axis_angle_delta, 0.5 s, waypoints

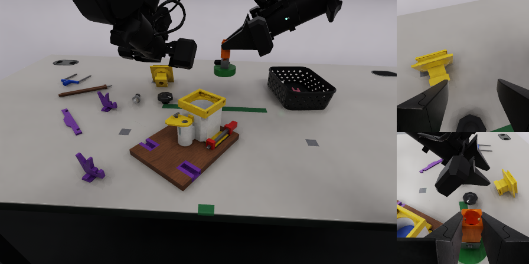R 392 -52 174, 15 86 -49, 99 -16 1, 20. L 457 96 110, 76 -22 -61, -30 -96 -2, 52. Camera -110 -2 301, 80 2 -60, 4 -100 2

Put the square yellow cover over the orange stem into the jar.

right position: -8.2 3.6 1.8; rotation: 0.00 0.03 -1.00 19.2; gripper: 0.7
left position: 2.5 3.6 -5.9; rotation: -0.08 -0.10 0.99 19.0
